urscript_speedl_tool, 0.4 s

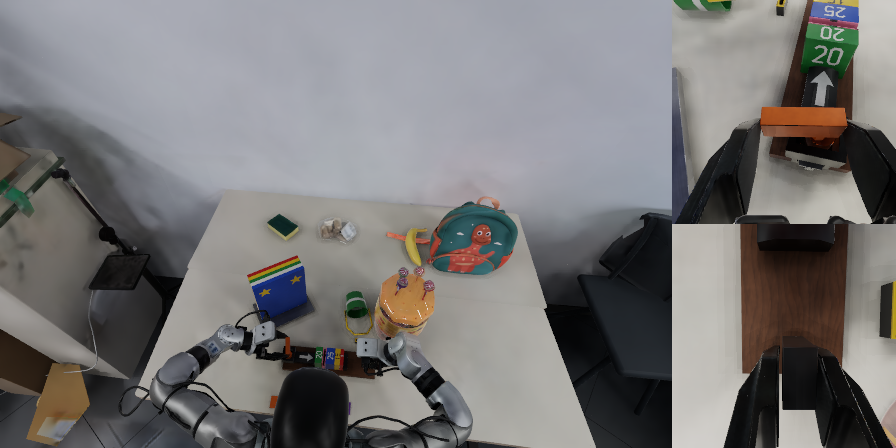R 124 999 323, -42 91 4, 9 0 100, 14. L -120 969 357, 85 53 7, 10 -3 -100, 48. Camera 1030, 2 77 64, 100 -3 0

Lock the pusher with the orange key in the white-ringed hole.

speedl(in_tool([0.000, 0.000, 0.000, 0.00, 0.00, 0.00]), a=5) # right
rq_move(255) # right
speedl(in_tool([-0.008, 0.007, -0.008, 0.57, 0.03, -0.35]), a=5) # left
rq_move(128) # left
